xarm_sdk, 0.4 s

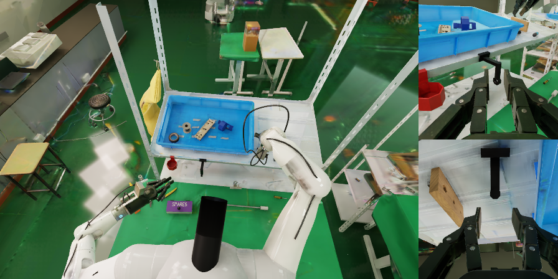R 672 -300 389, 65 -18 -74, 30 95 3, 40. L 418 195 313, 65 -76 2, -76 -65 6, 19. Camera -117 1 1281, 65 1 -76, 4 -100 3
right.set_servo_cartesian([671.9, -299.7, 388.5, 177.4, 42.0, 160.6])
right.set_gripper_position(359)
left.set_servo_cartesian([418.2, 194.9, 313.2, 72.8, -86.1, 57.5])
left.set_gripper_position(173)

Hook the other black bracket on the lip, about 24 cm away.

right.set_servo_cartesian([682.5, -303.6, 369.5, 177.4, 42.1, 160.6])
right.set_gripper_position(367)
left.set_servo_cartesian([418.2, 195.0, 313.1, 73.7, -86.1, 56.6])
left.set_gripper_position(175)
